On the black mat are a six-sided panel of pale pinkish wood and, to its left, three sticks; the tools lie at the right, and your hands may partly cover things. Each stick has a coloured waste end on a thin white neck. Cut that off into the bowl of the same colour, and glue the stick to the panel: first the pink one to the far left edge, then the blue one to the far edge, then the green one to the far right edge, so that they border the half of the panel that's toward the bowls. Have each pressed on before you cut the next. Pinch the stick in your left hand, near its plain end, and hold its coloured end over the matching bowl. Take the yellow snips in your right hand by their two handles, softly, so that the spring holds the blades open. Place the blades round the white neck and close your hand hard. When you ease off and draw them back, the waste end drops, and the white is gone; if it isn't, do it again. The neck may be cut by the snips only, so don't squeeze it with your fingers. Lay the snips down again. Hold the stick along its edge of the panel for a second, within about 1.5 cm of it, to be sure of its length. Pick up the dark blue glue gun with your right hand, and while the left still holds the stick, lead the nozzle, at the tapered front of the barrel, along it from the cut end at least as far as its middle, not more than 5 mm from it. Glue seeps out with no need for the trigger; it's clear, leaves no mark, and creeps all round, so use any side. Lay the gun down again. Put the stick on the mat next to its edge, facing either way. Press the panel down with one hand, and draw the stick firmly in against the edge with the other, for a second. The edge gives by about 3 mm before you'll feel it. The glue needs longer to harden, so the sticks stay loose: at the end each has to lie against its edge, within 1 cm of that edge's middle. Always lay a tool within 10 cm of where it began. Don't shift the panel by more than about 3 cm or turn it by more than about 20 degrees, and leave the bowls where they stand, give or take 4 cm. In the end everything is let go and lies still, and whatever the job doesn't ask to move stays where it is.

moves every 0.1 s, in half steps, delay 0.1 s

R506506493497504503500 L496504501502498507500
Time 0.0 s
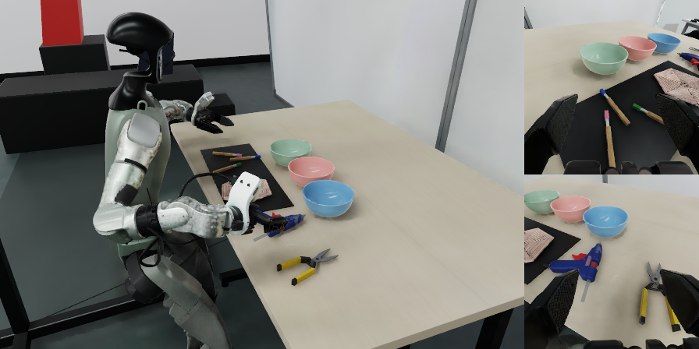C528 R505631445565536567572499431082e430619422 L473633574591521465466490406082e396624559

R510512486496506507500 L491508504506498514500
R527528466490512514500 L477518506511496526500
R539542451487516517500 L468520511518496532500
R531536459490514514500 L474514509514496525500
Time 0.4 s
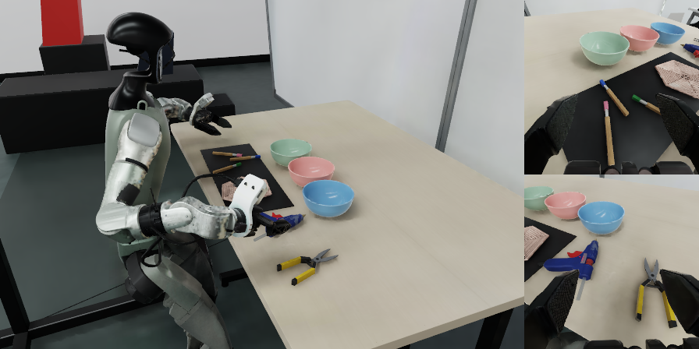C528 R507633442565540564570500429082e432618422 L470635574589532467468490406082e394621560

R529542458489516516500 L476514510514496525482
R529542458489516516500 L476518512514494525482
R530536463488514513500 L478518510514496523489
R522536467490514514500 L480520511512496522483
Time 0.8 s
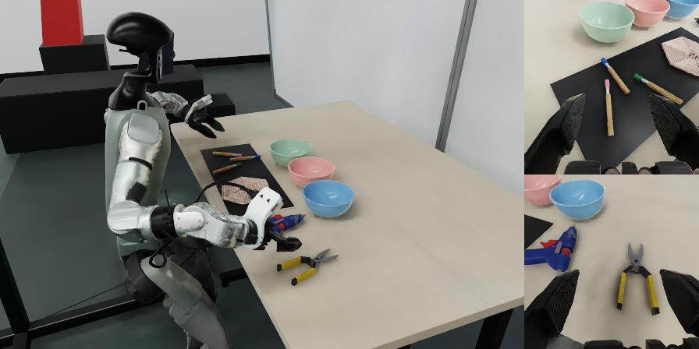C528 R513639436566549557564502423082e438617421 L465639575583548471471492404065e391617561

R519534472490512512500 L480520511512496522484
R516532475490512512500 L480520511512496522491
R512526481491510510500 L485514510510494517500
R508516486491508508500 L489514509510496517484
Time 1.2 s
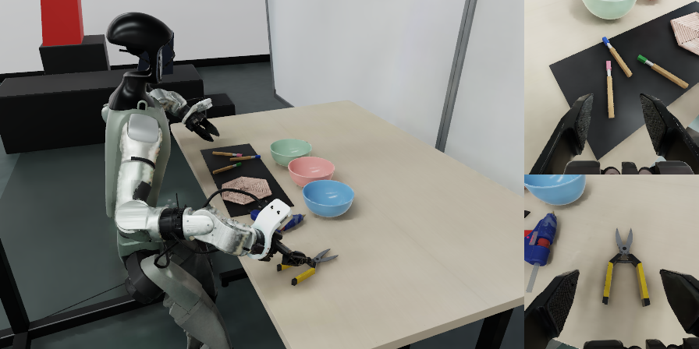C528 R515644432566555551560503420082e441617421 L462643576577558475474494404049e390614562

R507512490493506504500 L491514508510496517484
R505508491494504505500 L491516508511496520490
R506508493495504503500 L490520505509496519500
R504506495495504503500 L492516506508496517500
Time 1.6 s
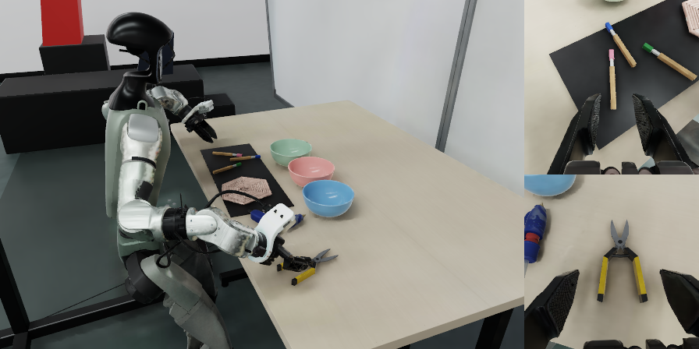C528 R516648431565560547557503418082e442617421 L461645577571568480476497403034e390612563

R506502495 L494514505508496517493
R503498497 L494514505509496519493
R504498499 L495510503506498514500
R504496499 L497504503504498507500
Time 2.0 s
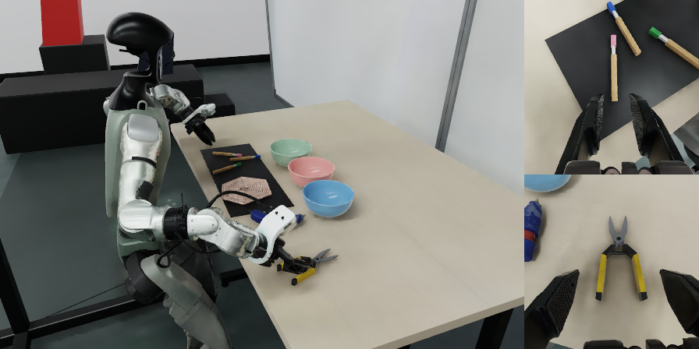C528 R516649430565561545556502417082e442617421 L459648577563576485478499402027e391610565

R504496499
R502496499
R502496499
hold
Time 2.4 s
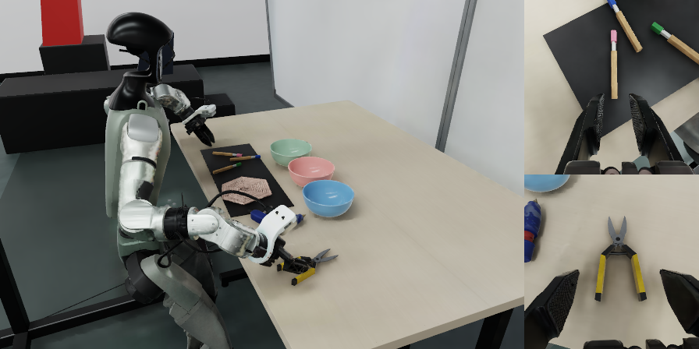C528 R516648430565561545556502417082e442617421 L459649577562577486479499402027e391610565

hold
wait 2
R506516502 L508512500
R511532505 L517526499
R511548505 L518540495
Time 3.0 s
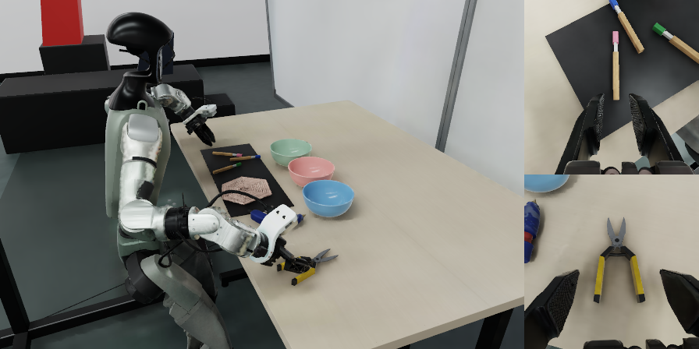C528 R517649431566561545556501417082e443617421 L460649577562577486479500402027e392610565

R503556503 L512548495
R499546502 L503542497
R498534501 L501532496
R497520503 L499518498
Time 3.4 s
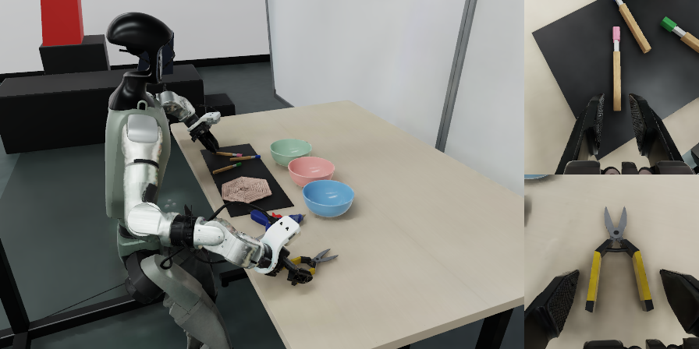C528 R519656431566561544555501417082e445620423 L462655577562577486479499402027e394613565

R499512504 L499508498
R499506504501500502471 L499504498500500500474
R497506503501500502471 L501504498498500499474
R497506503501500502482 L499504498500500500487
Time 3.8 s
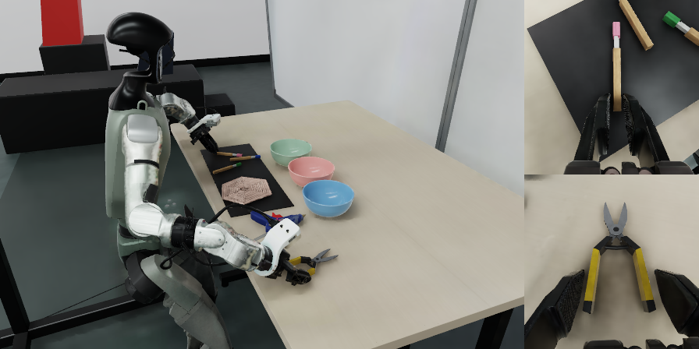C528 R519657431566561544555500417064e445620424 L463656577562577486479499402010e394613565

R497506503 L499504498498500499495
R497506503 L499504498500500500495
R497506503 L499502498499500502495
R497506503
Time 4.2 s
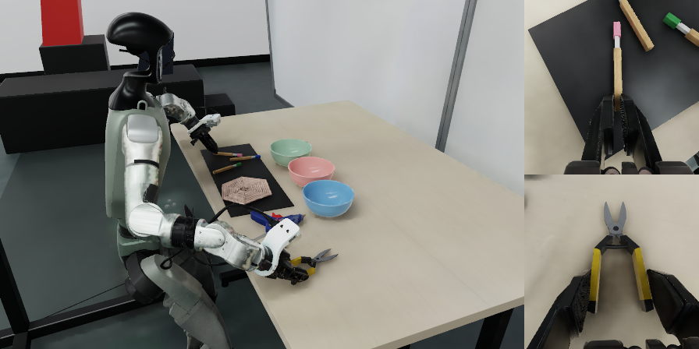C528 R519657431566561544555500417055e445621424 L463656577563577486479499402007e394614565

R497492503498500493500 L499490498
R497480503496500486500 L499478496
R494446515491500472500 L517446486
R497412524486500461500 L534418475
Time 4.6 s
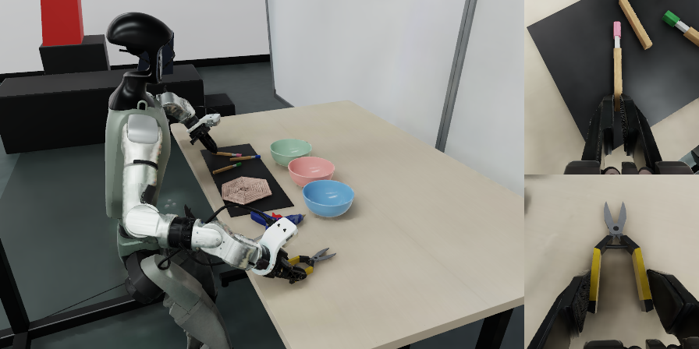C528 R518656432567560543555497417055e442621424 L462655576561578486480499402007e395613566

R500398550483498451500 L555414460504504493495
R500402571481496451500 L563428449506508493495
R498426579480496455500 L564448446510514493495
R496444578476496460500 L557468448513518498495
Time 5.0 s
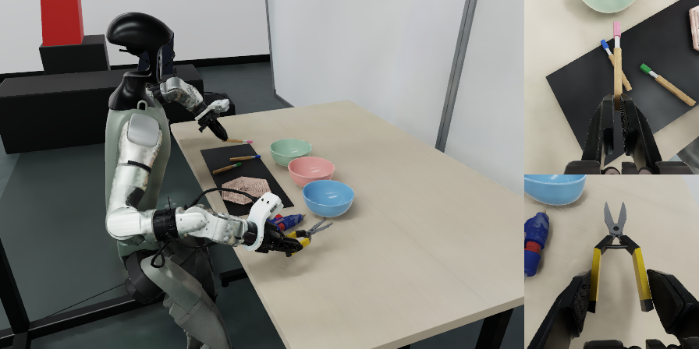C528 R517643440580546538553477418055e434623424 L473641570565575487476504403007e403611570

R496464565482498470500 L541484458513516500495
R493474567481496472500 L545488459515518500495
R492480571479496471500 L552488457516518501495
R491486568479496473500 L549488462516518501495
